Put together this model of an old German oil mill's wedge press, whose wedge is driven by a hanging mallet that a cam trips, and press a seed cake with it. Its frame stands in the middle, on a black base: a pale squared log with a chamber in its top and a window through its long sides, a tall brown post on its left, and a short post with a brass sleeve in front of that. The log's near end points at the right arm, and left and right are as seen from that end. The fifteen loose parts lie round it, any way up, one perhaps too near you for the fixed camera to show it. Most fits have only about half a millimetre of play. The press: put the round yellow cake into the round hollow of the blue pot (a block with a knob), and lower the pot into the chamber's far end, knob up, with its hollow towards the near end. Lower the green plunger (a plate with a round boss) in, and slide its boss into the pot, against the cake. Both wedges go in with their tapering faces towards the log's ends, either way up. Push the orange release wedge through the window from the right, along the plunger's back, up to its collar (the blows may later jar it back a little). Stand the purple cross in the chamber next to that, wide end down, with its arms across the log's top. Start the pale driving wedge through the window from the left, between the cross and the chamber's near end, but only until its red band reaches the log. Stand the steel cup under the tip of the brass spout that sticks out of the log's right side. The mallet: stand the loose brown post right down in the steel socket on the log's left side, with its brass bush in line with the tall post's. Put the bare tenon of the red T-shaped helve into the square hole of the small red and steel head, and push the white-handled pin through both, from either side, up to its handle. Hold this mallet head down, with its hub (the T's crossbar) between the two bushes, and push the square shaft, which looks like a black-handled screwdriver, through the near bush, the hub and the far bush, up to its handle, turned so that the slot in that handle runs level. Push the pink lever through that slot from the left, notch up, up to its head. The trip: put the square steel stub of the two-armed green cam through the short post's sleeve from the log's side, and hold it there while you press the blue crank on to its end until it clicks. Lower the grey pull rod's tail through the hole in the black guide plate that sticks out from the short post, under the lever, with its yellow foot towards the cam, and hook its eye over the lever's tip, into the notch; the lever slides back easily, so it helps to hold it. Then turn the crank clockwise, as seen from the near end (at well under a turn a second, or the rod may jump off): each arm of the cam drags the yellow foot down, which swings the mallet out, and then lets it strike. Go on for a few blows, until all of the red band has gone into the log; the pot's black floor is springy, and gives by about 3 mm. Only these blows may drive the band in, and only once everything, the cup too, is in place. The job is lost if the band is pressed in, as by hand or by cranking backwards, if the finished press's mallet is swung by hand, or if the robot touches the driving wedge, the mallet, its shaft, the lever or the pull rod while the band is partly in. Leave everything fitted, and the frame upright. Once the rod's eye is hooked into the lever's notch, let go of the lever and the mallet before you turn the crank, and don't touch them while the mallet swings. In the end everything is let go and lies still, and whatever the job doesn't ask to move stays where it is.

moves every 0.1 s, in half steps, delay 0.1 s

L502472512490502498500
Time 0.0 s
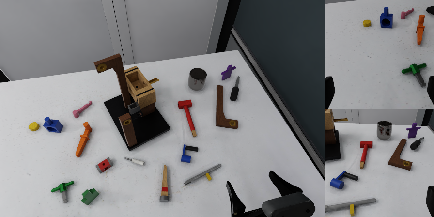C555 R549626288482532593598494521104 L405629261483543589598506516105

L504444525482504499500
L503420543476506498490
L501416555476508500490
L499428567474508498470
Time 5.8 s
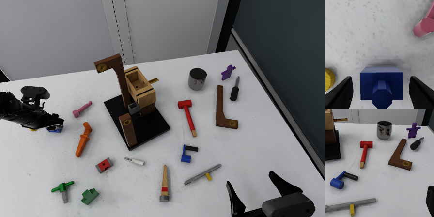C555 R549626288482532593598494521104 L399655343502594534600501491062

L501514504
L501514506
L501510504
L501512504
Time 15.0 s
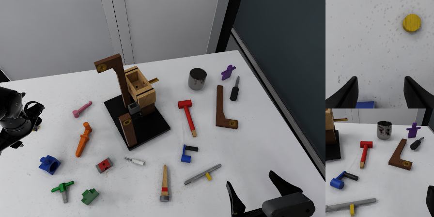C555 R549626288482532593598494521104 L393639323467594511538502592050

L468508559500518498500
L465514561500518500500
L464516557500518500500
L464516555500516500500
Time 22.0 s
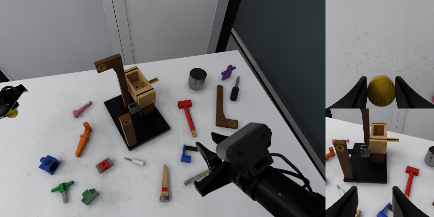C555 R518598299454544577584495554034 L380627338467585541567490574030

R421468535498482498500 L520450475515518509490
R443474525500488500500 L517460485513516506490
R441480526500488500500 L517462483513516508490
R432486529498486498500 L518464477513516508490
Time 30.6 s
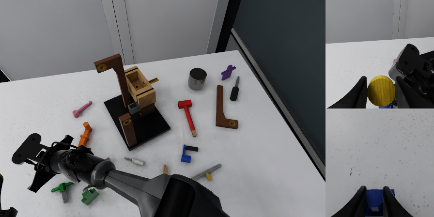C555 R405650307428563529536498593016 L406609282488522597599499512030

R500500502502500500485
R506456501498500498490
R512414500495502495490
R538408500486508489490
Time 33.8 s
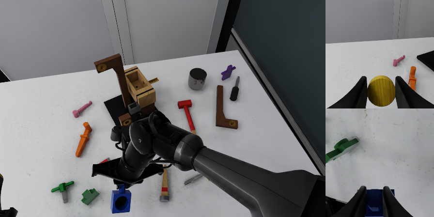C555 R470637284465592483592537510016 L406609282488522597599499512030

R494512487469542503490
R491512492471544503490
R489516496471544501490
R488518498469544501490
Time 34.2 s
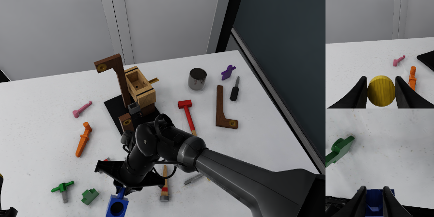C555 R469639281460589477592537484016 L406609282488522597599499512030

R488520500469544501490
R489520502469544501490
R489520502470544499490
R491520503470544499490
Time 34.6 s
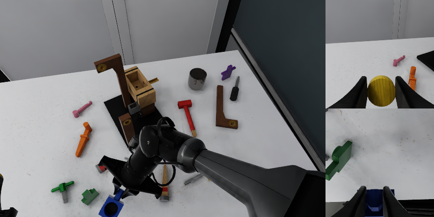C555 R468642281455585474585532458016 L406609282488522597599499512030

R491520503468546499490
R493520505470544499490
R493520505470542497490
R495514505478532498490
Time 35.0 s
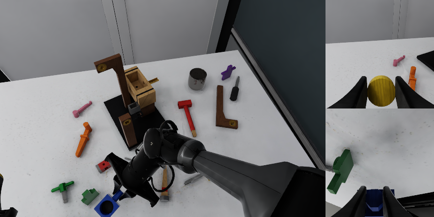C555 R466645281450582473573523436016 L406609282488522597599499512030

R495514505478532498490
R497514506476534498490
R497514506480528499490
R499508504486518500490
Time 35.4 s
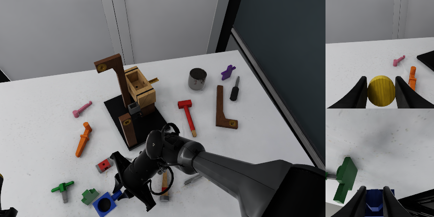C555 R466647282447580474561516423016 L406609282488522597599499512030

R499504504492510501490
R500502502494506501490
R500502502494504499490
R499502504494504499490
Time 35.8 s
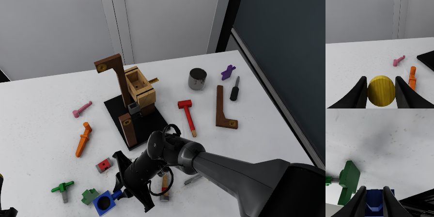C555 R466648282445580474557513419016 L406609282488522597599499512030

hold
hold
R498496498
R496496497
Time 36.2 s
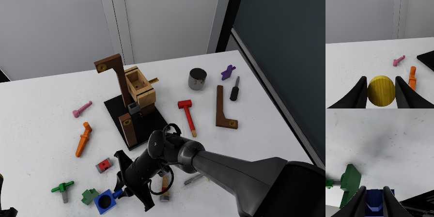C555 R466649283446580474556512418016 L406609282488522597599499512030

R498496498
L516510511487508504490
L532518524476516510490
L548528528465522514490
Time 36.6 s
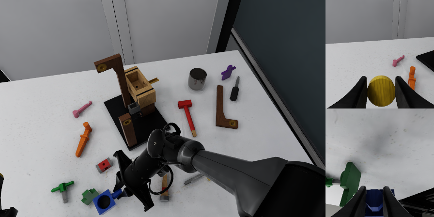C555 R466648283445579473556511418016 L407609283490523597599500510030

L554536527460526518490
L559540520460528522490
L560542516462530522490
L563540511464532522490
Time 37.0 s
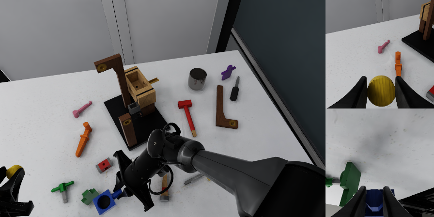C555 R466648283445579473556511418016 L416612287501540592600509495030

L564540507464532522490
L569540500466534521490
L572540494466536519490
L577540487467538515490
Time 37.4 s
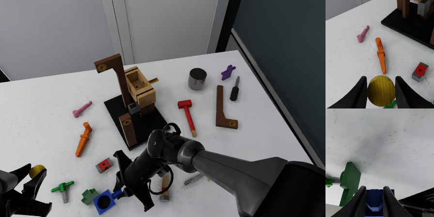C555 R466648283445579473556511418016 L427616289511555583595518475030

L580538481467538513490
L583538476470540511490
L584538472470542511490
L585536466472542511490
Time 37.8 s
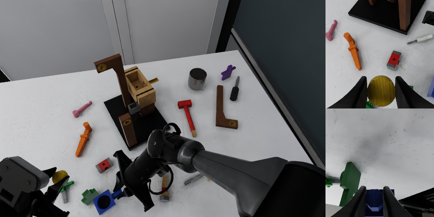C555 R466648283445579473556511418016 L439620287523567570586519453030

L584536461472544511490
L576536460474540510490
L565532462478536510490
L557530465480532509490
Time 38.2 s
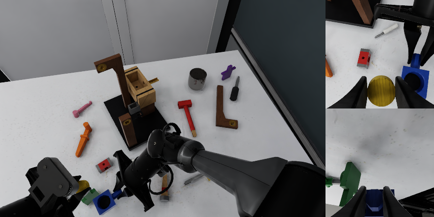C555 R466648283445579473556511418016 L452625283533577555572517433030

L537522474485520506490
L526526480489516504490
L519530483491512505490
L519534485491510505490
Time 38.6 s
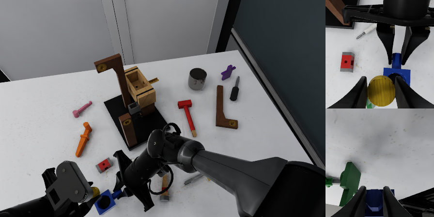C555 R466648283445579473556511418016 L457627280536581547564515425030

L516534487491510503490
L512532488491508503490
L512532488491508503490
L510532488491506503490
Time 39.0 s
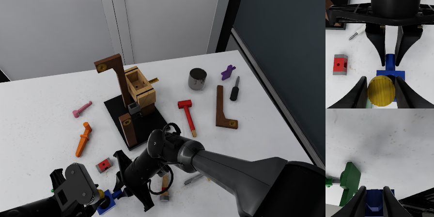C555 R466648283445579473556511418016 L459630279537582544561514422030

L511534486491508503490
L509528485493506503490
L504524487493504503490
L502520488494502501490
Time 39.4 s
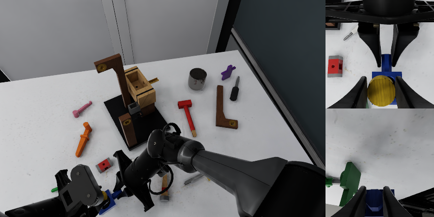C555 R466648283445579473556511418016 L461632279538582542559513420030

L502518490493502503490
L502518490493502503490
L500518490493502503490
L499514492
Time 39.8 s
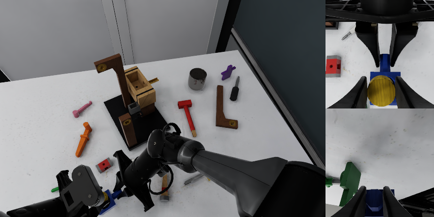C555 R466648283445579473556511418016 L461633278538583541559513420030

L499510492
L501506494
L501504496
hold
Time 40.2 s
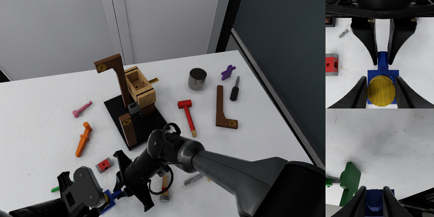C555 R466648283445579473556511418016 L461634278538584540558512419030

hold
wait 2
L500506498
L500512498500500498490
L500510500
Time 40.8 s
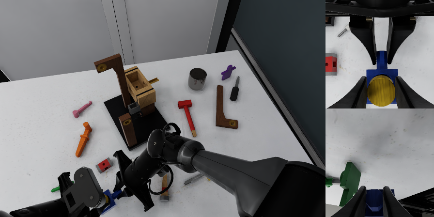C555 R466648283445579473556511418016 L461635277538584539558511419030

L501510504
L503508509505500497490
L502506511507498497490
L500502510507498497490
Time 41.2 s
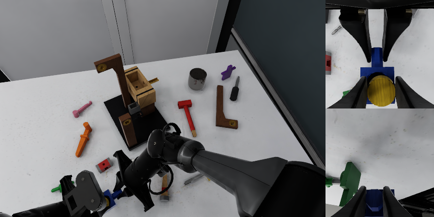C555 R466648283445579473556511418016 L461637276539584537557510418030

L500498510
L499498508
L499498508
L499498508
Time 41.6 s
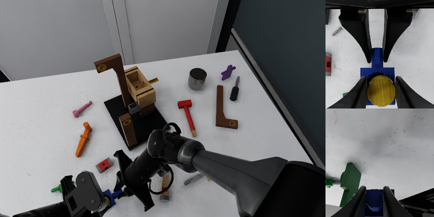C555 R466648283446580473556511418016 L461638276539583539557511419030

L499498506
L499498504
hold
hold
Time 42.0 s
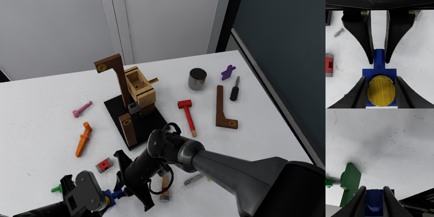C555 R466648283446580473556511418016 L461638277539583540558512419030

hold
L500500502
L498502502
L498504502
L498504500
L498506500
L498506500
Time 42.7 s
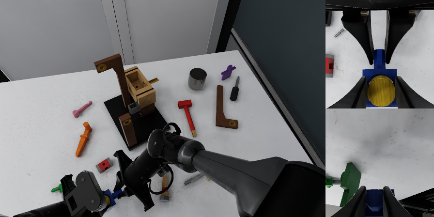C555 R466648283445580473556511418016 L461638277540583540557512419030

L498510500
L498512498
L498514498
L497512495
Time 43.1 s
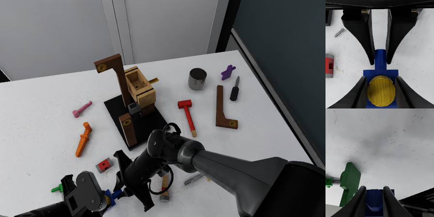C555 R466648283446579473556511418016 L461639277540582541557512419030

L499510496
L499508496
L499506496
L499506496
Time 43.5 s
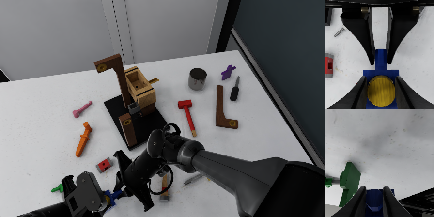C555 R466648282446579473556511418016 L461640277540582541558513419030

L499506496
L499506496
L499504496
L499504496
L499504496
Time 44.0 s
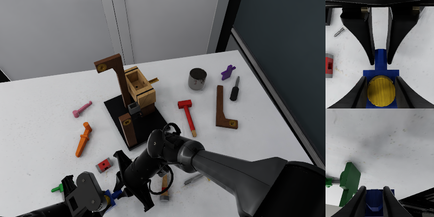C555 R466648282446579473556511418016 L461640277540582541558512419030

L499504496
L499504496
L499504496
L498504498
L498504498
L499504496
L499502496
L498502498
hold
L500502498492500509490
L502502500487498518490
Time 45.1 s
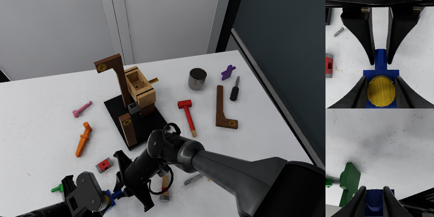C555 R466648283446580473556511418016 L461640278540582541558512419030

L504500503484498524490
L503500505483498526490
L502496502489498516514
L502492502497498508510
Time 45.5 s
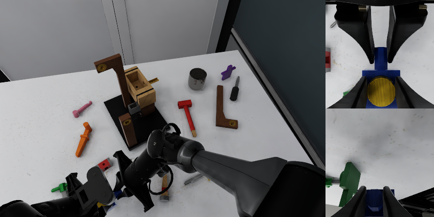C555 R466648282446579473556511418016 L461641278529590534558512419030

L504490503500500502508
L505490507
L507490507
L507488507
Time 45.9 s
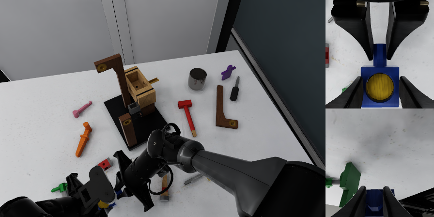C555 R466649282446579473556511418016 L461641277527591532558511419039

L507482507
L507476505
L507472505
L509466506507500497500
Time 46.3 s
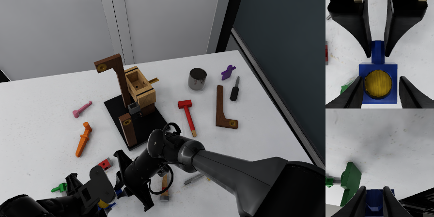C555 R466648283445579473556511418016 L460641276525592529558510419039

L509468508507500495500
L509472510509500495500
L509476510509502493500
L510476512509500493500
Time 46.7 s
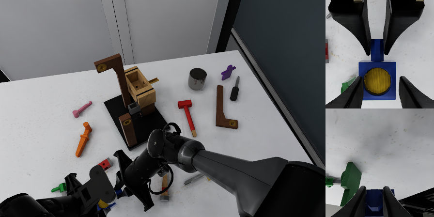C555 R466648283445579473556511418016 L460640276524593529558510419039

L510476510509502493500
L510478512509502493500
L509480510507502495500
L507486509505500497500
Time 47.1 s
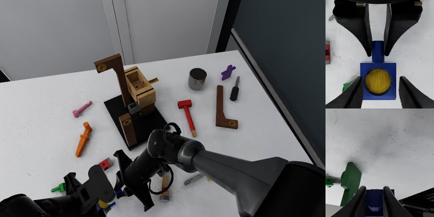C555 R466648283445579473556511418016 L460639276525592530558511419039

L505492507
L504496503
hold
hold
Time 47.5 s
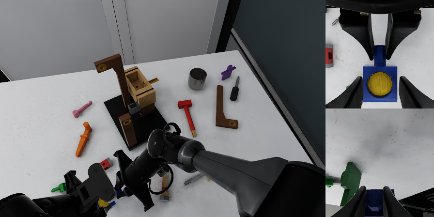C555 R466648283445579473556511418016 L461637277526591532558512419039

R508490515512488500490 L496484497
R515478533524478500490 L489468492
R524468551535472500490 L485462504507492495500
R530464560539470498490 L479466517514486490500
R534464565539470496490 L480478535521478483500
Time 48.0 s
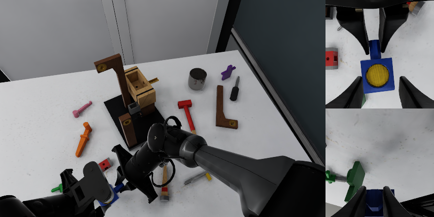C555 R467645287448582477565521427016 L461632278529589535559513420039

R536464565539470495490 L482488548526474478500
R540464566540470493490 L483494552528472476500
R542462566540472491490 L483494554529474474500
R545460569540472489490 L483490552531474473500
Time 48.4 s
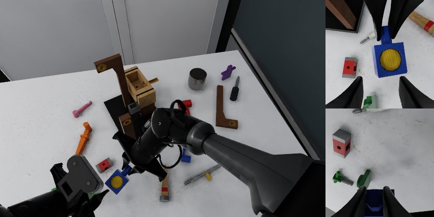C555 R473639297453587486577533445016 L459628285533578552570517430039

R549460569540474489490 L482488548531476471500
R551458571541476487490 L481484539530478469500
R553456572539476484490 L480480535531480471500
R538468553528484489490 L484486524522486479500
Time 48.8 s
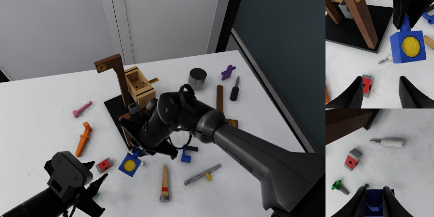C555 R480633308460591498586537465016 L457625293537561570580517442039

R536466553528484489490 L483484519520486477500
R539462559531484487490 L479482517520486475500
R532466552528486491490 L480488511516488478500
R535462559530486489490 L481482507520490479500
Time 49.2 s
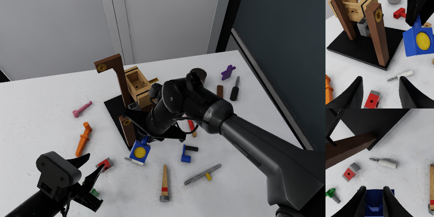C555 R485628316465594508591535479016 L455621296539546580586513450039

R536458565533484485490 L477478504522490475500
R529464556528488489490 L479482503518490479500
R530462562529488487490 L478476498520492477500
R529460568531486485490 L477472494522492475500
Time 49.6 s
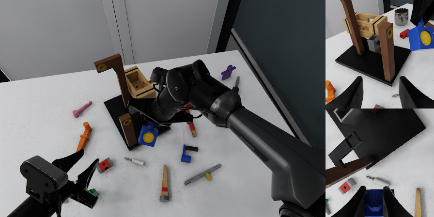C555 R490623324470593519594532492016 L453617298540531586589509456039

R524464561526488488490 L479478494518492479500
R521464566529486487490 L478470488520494475500
R518464574531484485490 L474468483523494473500
R515468565526486488490 L476474484518496477500
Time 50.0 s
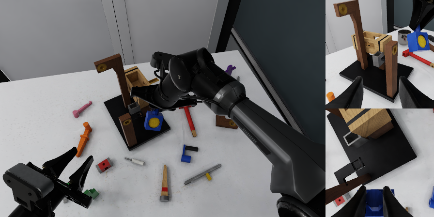C555 R492616334473592530596526505016 L450612297540515590591503459039

R508466570528486489490 L484486489513498486500
R501464577532484489490 L491500494503498494500
R498468571530486491490 L495510495
R487468575532484493490 L494514497
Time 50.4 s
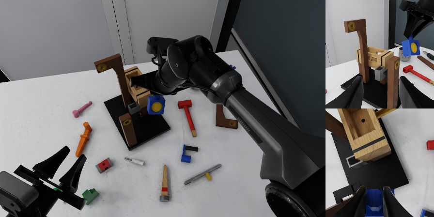C555 R493611343476588540597519517016 L448607296540504592592499460039

R476468583533482495490 L494516497
R473470579531484497490 L494516497
R465474577533482497490 L494514497
R458474578533482499490 L496508499
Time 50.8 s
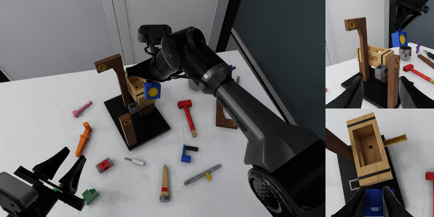C555 R489608354473583549595513529016 L448608295539505592592499461039

R455476574533482499490 L498506500
R449480575535480500490 L498504502
R448482568535480500490 L500504500
R451484565533482499490
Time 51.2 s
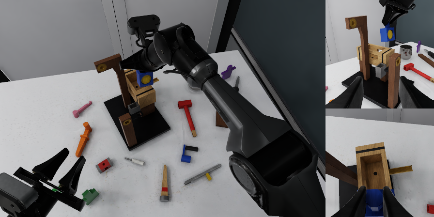C555 R482606365469576557591507540016 L448609295539505592592498461039

R464484543522488502490
R470496531518494503490
R476504524516496503490
R474508524514496502490
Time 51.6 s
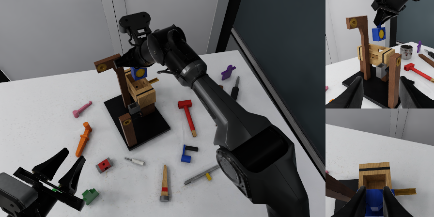C555 R477607371465570562588503547016 L447609295539505592592498461039

R478512521512496502490
R483512519510496500490
R487506518512498502490
R487504518512498502490
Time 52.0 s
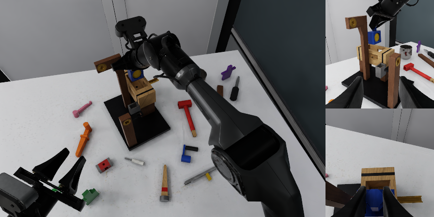C555 R474610373464569563587501549016 L448609295539505592592498461039

R485502518512498502490
R485504518512498502490
R489502514510498502490
R492496511508498501490
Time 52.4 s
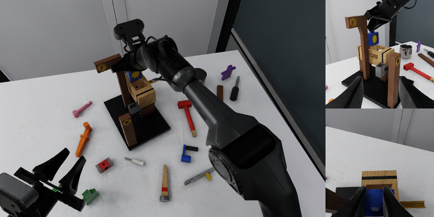C555 R472612374463567564587500549016 L448609295539505592592498461039

R494494509508500501490
R496492510508500501490
R497492508508500501490
R497492508506500501490
